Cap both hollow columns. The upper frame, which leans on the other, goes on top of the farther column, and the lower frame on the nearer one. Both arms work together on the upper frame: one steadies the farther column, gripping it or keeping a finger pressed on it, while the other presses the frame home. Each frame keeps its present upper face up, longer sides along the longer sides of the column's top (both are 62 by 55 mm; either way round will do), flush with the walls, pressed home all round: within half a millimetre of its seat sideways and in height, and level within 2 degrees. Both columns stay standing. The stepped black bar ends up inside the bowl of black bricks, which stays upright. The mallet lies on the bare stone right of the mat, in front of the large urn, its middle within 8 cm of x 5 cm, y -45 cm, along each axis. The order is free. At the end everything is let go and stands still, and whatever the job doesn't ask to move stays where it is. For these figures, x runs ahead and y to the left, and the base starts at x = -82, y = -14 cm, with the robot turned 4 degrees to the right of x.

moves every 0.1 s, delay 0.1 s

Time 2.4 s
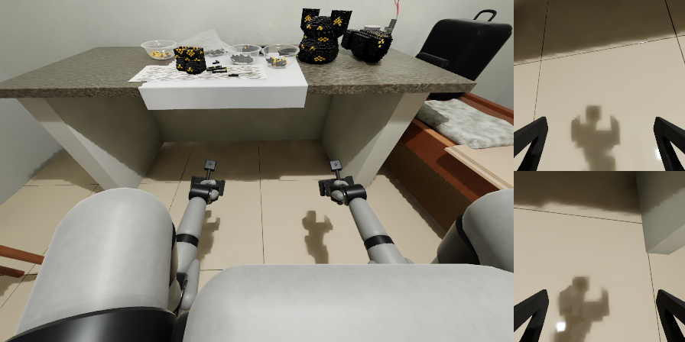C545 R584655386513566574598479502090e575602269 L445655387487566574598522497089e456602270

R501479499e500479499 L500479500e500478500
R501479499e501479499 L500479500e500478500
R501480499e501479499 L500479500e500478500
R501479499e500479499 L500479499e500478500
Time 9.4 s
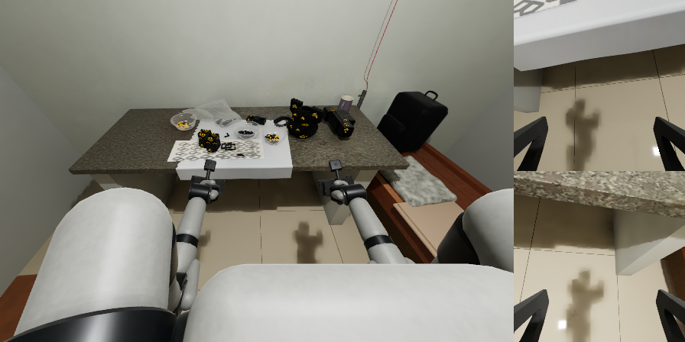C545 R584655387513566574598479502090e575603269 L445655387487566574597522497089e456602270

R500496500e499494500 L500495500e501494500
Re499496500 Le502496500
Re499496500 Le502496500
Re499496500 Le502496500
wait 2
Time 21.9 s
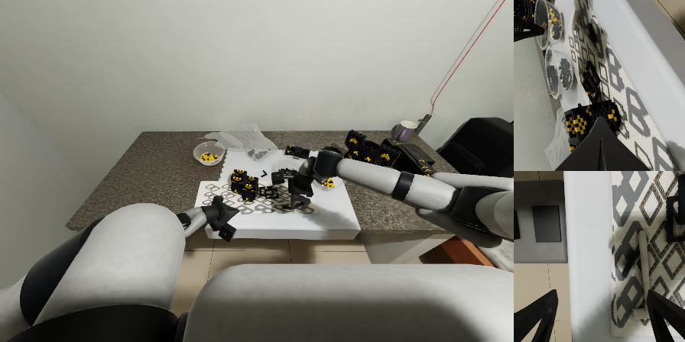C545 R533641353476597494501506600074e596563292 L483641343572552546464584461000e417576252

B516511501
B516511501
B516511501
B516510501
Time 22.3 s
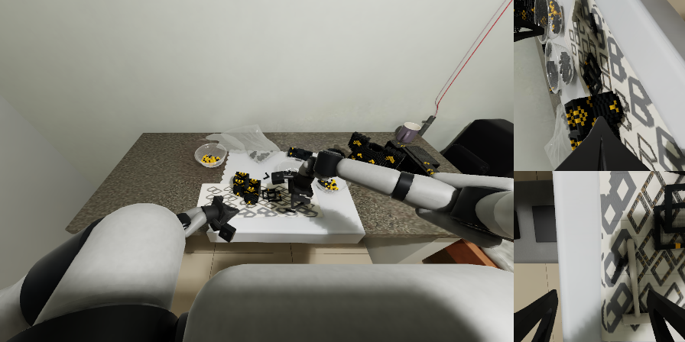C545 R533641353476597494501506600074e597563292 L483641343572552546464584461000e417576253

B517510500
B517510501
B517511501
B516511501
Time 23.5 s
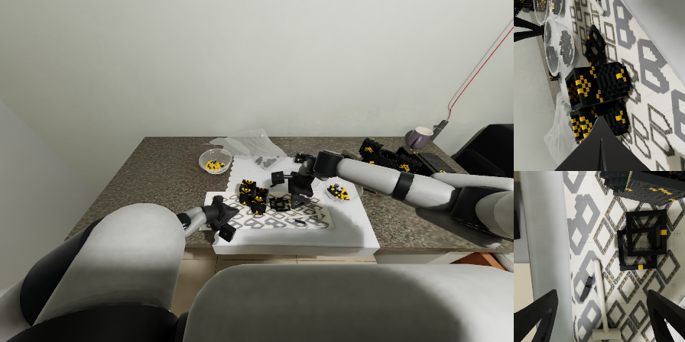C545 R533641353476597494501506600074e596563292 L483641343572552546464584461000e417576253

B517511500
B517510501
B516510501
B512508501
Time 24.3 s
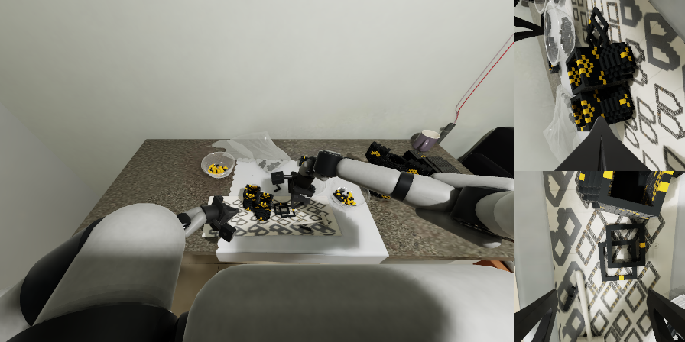C545 R533641353476597494501506600074e596564292 L483641343572552546464584461000e417576253

hold
R498505503 L502502506
R495510506500499499500 L505506511499501501500
R491519510500497497500 L510511520
R486526511499495496500 L513513526500502500500
R483532511499495496500 L515514529
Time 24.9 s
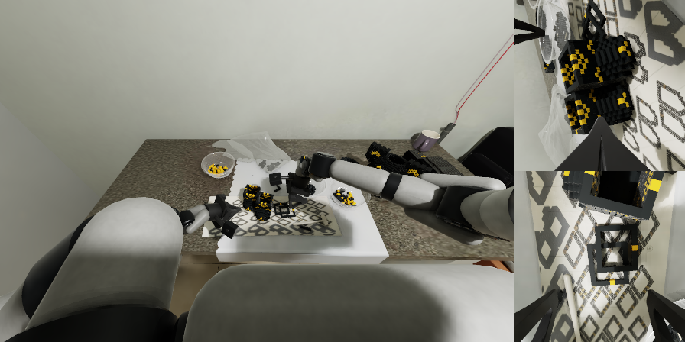C545 R531647357480598494500506600074e591566295 L484646348571554545463584460000e421581257

R482533512500495496500 L516512530501502500500
R487531505499497498500 L514510525
R491526500 L512508520
R496519500 L509509511
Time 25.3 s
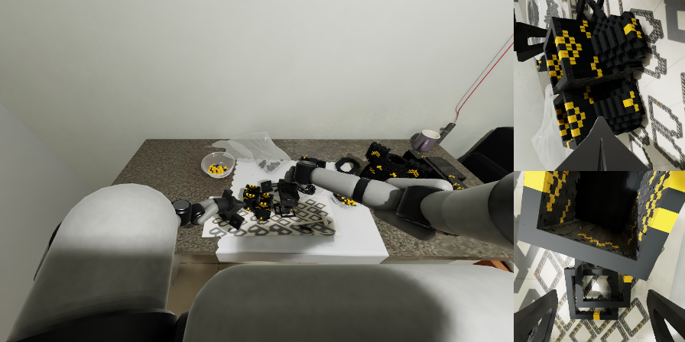C545 R526660360485598492494508600074e580571299 L488652359571554545461583460000e431588265

R501515501 L506510504
R500508502 L503505500
R498501502 L502500500
R498498503 L502497500
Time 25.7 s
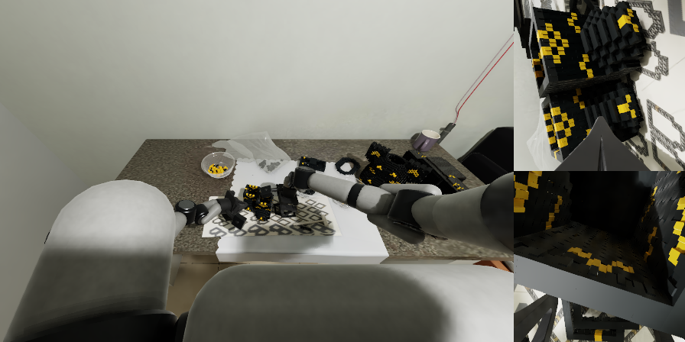C545 R526665360485598490495509599074e577574298 L489656360571554545462583460000e435590268

R500499503 L502497500
R500499503 L502497500
R500498503 L501498500
L501498500
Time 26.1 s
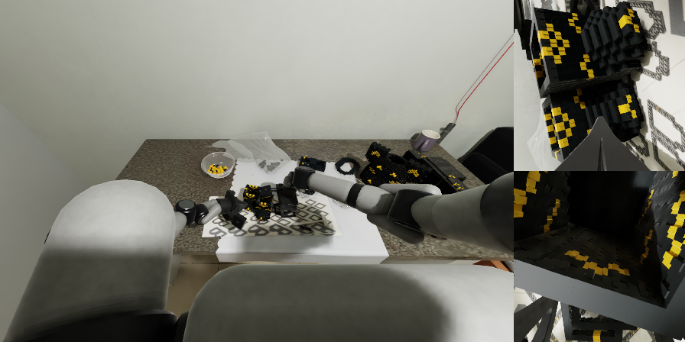C545 R526665360484598491495508599074e577574298 L490656360572554544462584460000e435590269

L501498500
hold
hold
R500499500500500500460
R500500500500500500460
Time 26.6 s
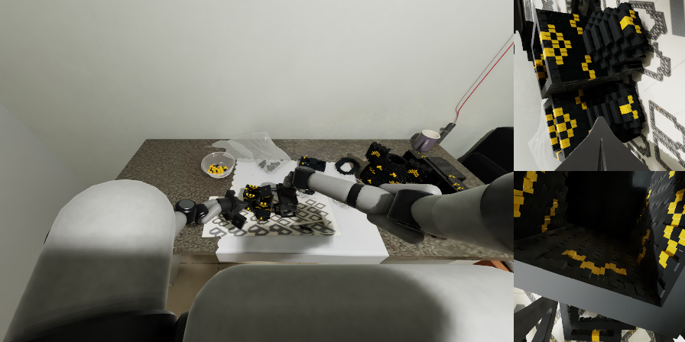C545 R526665360484598491495508600066e577574298 L490656360572554544462584461000e435590269

R500500500500500500460
R500499500500500500460
R500499500500500500460
R500500500500500500460
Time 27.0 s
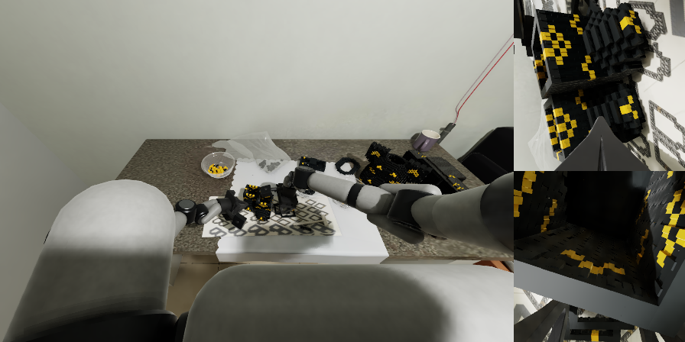C545 R526665360484598491495508600054e577574298 L490656360572554544462584461000e435590269

R500493500500501500490
R500486500501502501490
R499474499501503501490
R502468499501505500490
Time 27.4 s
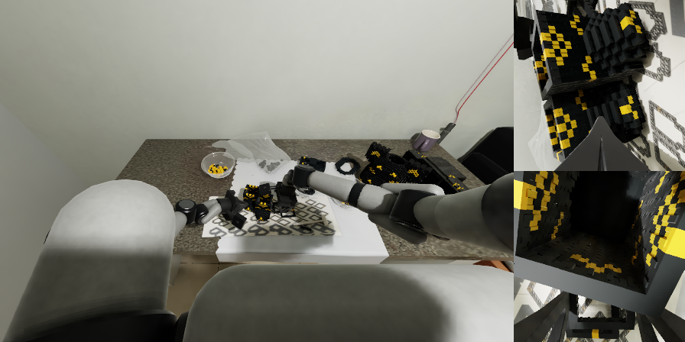C545 R525661361483598493496507600054e579573298 L490656360572554544462584461000e435590269

R502459500501506501490
R501454499501506502490
R494462503501506501490
R486471506501506501490
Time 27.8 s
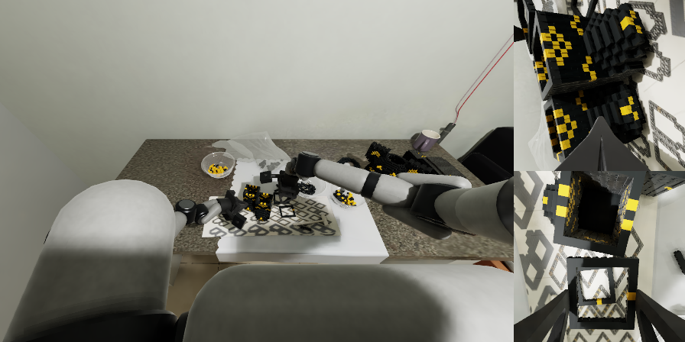C545 R525645362481598498504502600054e584568298 L490656360572554544462584461000e435590269

R469484511500506502490 L501501501500501500500
R454493515500506503490 L501503501
R445497519501506503490 L502504502
R444497521502507502490 L502503502
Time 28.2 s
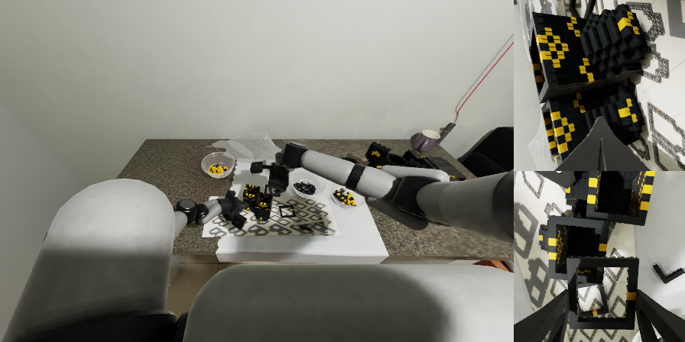C545 R513640367479598501514502599054e575568302 L490657360572554544461584461000e435590270

R449497519502506502490 L502503501
R453498514501505503490 L501504501
R465499510501504502490 L500504500
R473500507501503501490 L500503499
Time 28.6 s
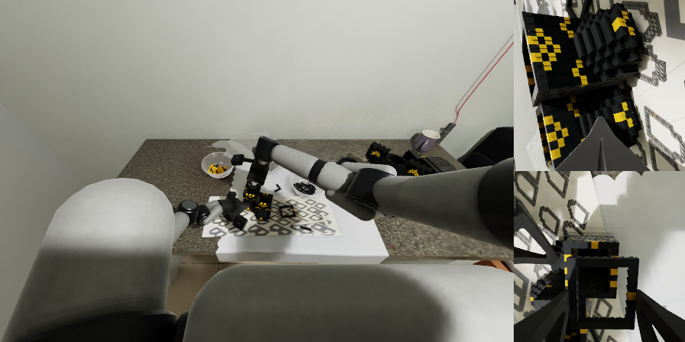C545 R496640375478597505523500597054e556568306 L491658360572553544461584461000e437591270

R486504502 L499504498
R495507497 L499505497
R501509494 L498506496
R505508494 L497507496
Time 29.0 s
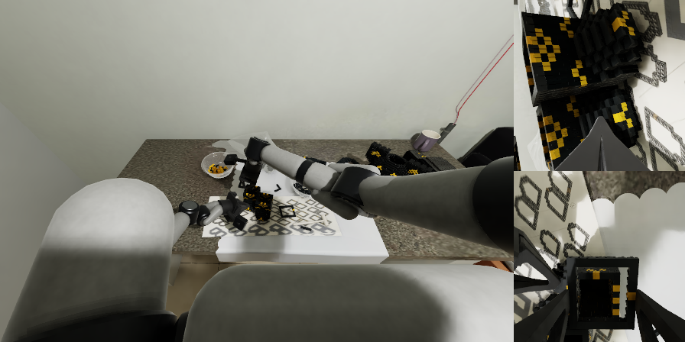C545 R490642376476597507525499597054e549568306 L491658361573552544462584462000e437591270

R505506494 L497506496
R504505494 L497506497
R502504496 L498505497
R501502497 L498505497
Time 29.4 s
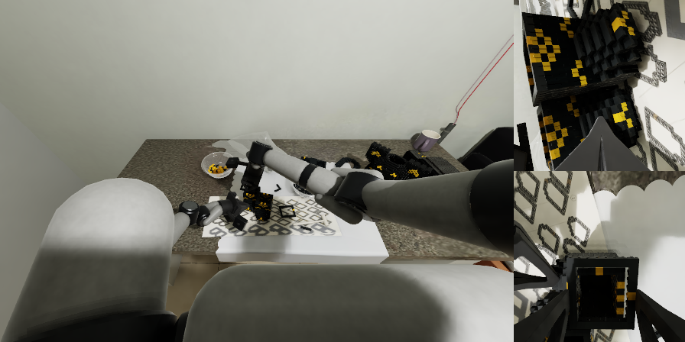C545 R492644374477597507525499597054e551570306 L491658361573552544462585463000e437591271

R500500498 L498505497
L498505497
R500500498 L498505497
R500500498 L498505497
L499505497
L499505497
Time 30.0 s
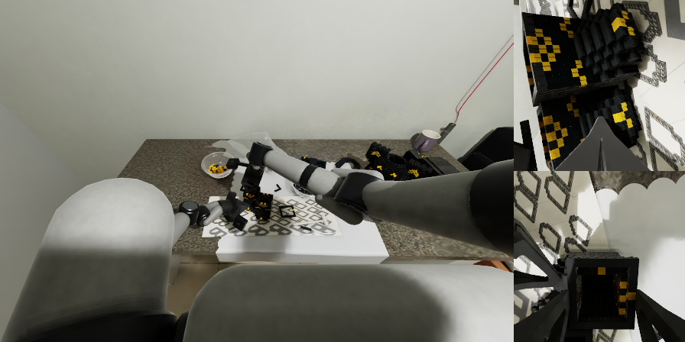C545 R492645374477597507525499597054e552570305 L491658361573552544462585463000e437591271

L498505497
L498505497
R502501499499499500490 L498505497
R504502498 L498505497
R505503497499499501490 L498505497
R504503497 L498505497
R502503497 L498505497
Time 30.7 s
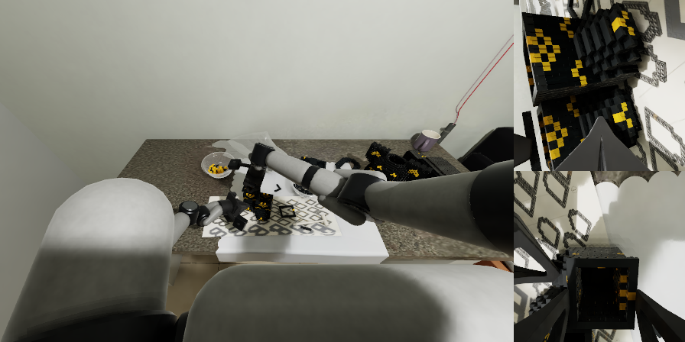C545 R494645374477597507525499597054e553571305 L491659361573552544462585463000e437591271

R501503497 L498505497
R500501497 L498505498
R499501497 L498505497
R500502498 L498505497
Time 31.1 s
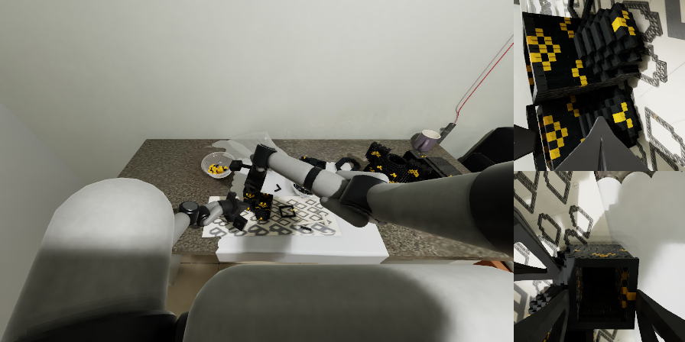C545 R494646373476597506524500597054e554572305 L491658361573552545463585463000e437591271

R501503498 L499504497
R501502499 L499504497
R501502498499499500490 L500504497
R502504497 L500504497
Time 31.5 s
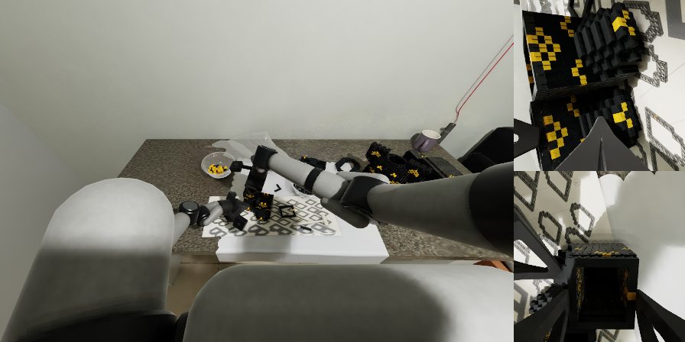C545 R495647372476597506524500597054e555572305 L491658361573552545463585463000e437591271

R504506496498500500490 L499504497
R506509495497501499490 L499504497
R507511493497501499490 L499504497
R507510493497501499490 L500504498
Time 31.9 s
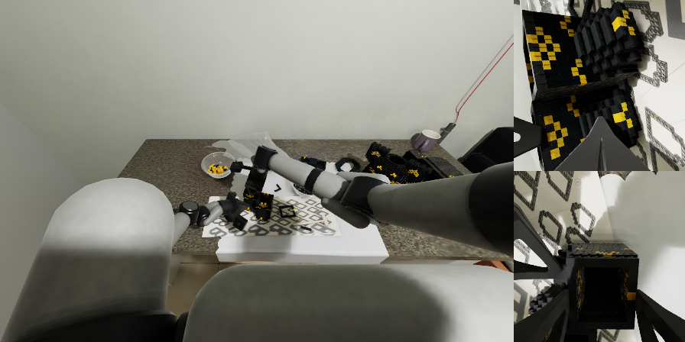C545 R495647372476597506524500597054e555572304 L491658361573552545463585463000e437591271

R507510493497500499490 L500504498
R506510493497500499490 L499504497
R506510494 L498504497
R507510494497501499490 L499504497
R507510494497501499490 L500504497
R507510494 L500504497
R507510494 L500504497
R506510493 L500504497
R506511492 L500504497
R505512492 L500504497
R504512492497500499490 L499504497
R504512492497500499490 L499504497
R504512492497501499490 L500504497
R504512493497501499490 L500504497
R503512493497500499490 L500504497
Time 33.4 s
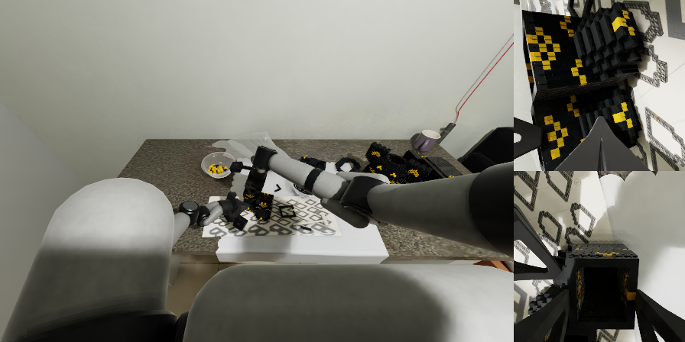C545 R495647372476597506524500597054e555572305 L491659361573552545463585463000e437591271

R504512492497500499490 L500504497
R505512492497500499490 L500504497
R505512492497500499490 L499504497
R505512492497500499490 L499504497
R505512492497500499490 L500504497
R505512492497500499490 L500504497
R505512492497500499490 L500504497
R505511492497500499490 L500504497
R507514491496501499490 L500504497
R509516490495501499490 L500504497
R511517489494501498490 L500504497
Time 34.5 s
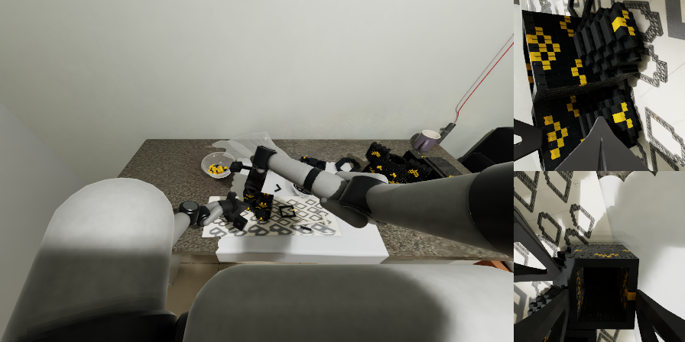C545 R494648373476597506524500597054e554572305 L491659361573552545463585463000e437591271

R512519488494502498490 L500504497
R513519487494502498490 L500504497
R514520486494502498490 L500504497
R514520486494502498490 L500504497
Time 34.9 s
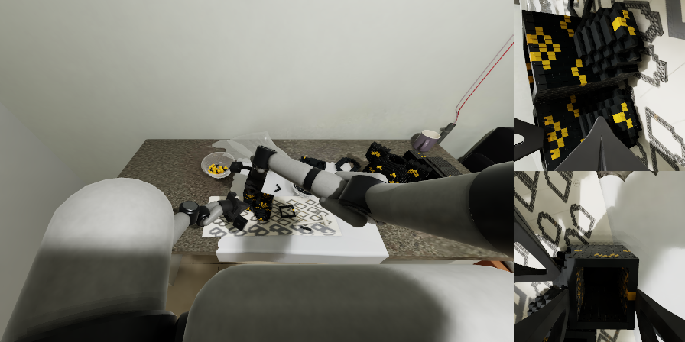C545 R494648373476597505524501597054e554572305 L491659361573552545463585463000e437591271

R514520486494502498490 L499504497
R514520487494502498490 L500504497
R514520487494502498490 L500504497
R514520486494502498490 L500504497
R514520486494502497490 L500504497
R513520486494502498490 L500504497
R514520486494502498490 L500504497
R510515489495501498490 L500504497
R507510492497501499490 L500504497
R505506494498500499517 L500504497
R502502497499500500517 L500504497
R501500498499500500515 L500504497
R498495501 L500504497
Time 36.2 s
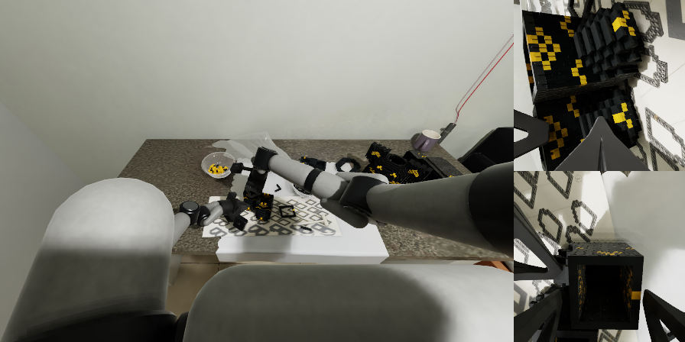C545 R495649372477597504524501597068e554572305 L491659361573552544463585463000e437591271

R498490500 L500504497
R498483500 L500504497
R503478498499498501500 L499504497
R510477497 L500504497
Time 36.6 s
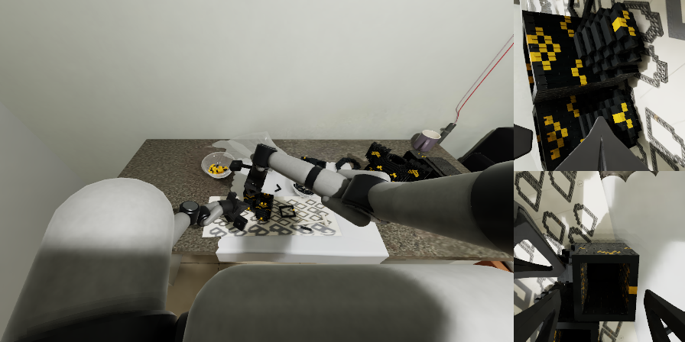C545 R495644372476597504523501597069e557571305 L491659361573552544463585463000e437591271

R525488492500495501500 L499504497
R535498488500491502500 L499503498
R551507483499489502500 L499503498
R559510480499488502500 L499504498
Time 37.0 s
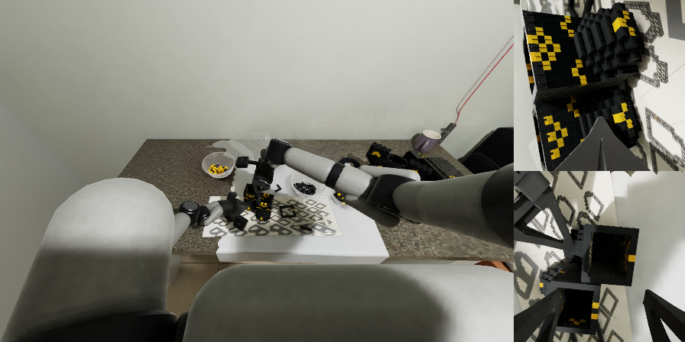C545 R503639369472596504514500599069e570569303 L491659361573552544463585463000e437591271

R559510479499488502500 L499504497
R555509480499489502500 L499504497
R544507483499491502500 L499504497
R536505487500492501500 L499503497
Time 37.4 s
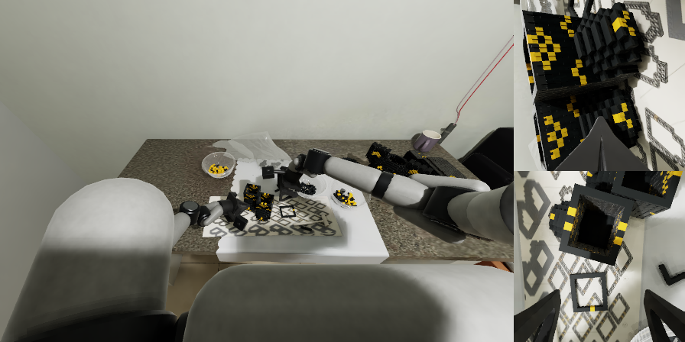C545 R525642362469595500497499600069e590568295 L491659361573552544463585463000e437591271

R523510491500495501500 L499503497
R512514494499497501500 L499504497
R504517496 L499504497
R503518499 L499503497
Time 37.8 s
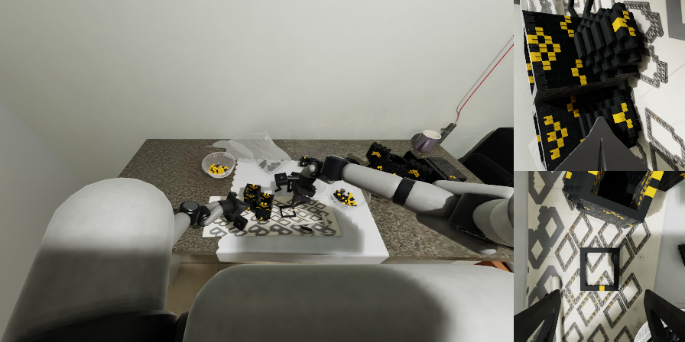C545 R533647358468595497490500600069e597567290 L491659361573552544463585463000e437591271

R500510501 L499503497
R498502502 L499504497
R499498503 L499504497
R499498504 L499503497
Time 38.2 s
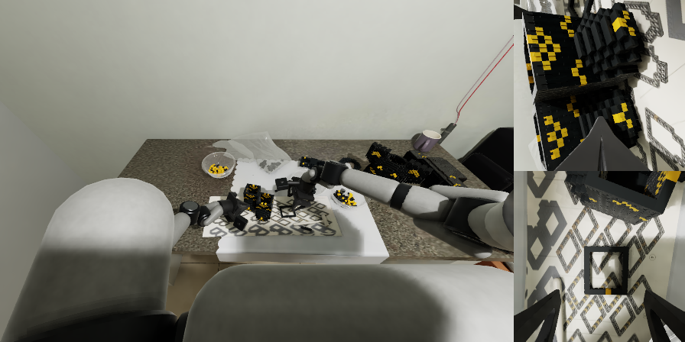C545 R534651357468595496490501600069e596569290 L491659361573552544463585463000e437591271

R500499504 L499503497
R499498503 L499504497
L499503497
L499503497
L499504497
R499506501500500498500 L499503497
R498512501501501495500 L499503497
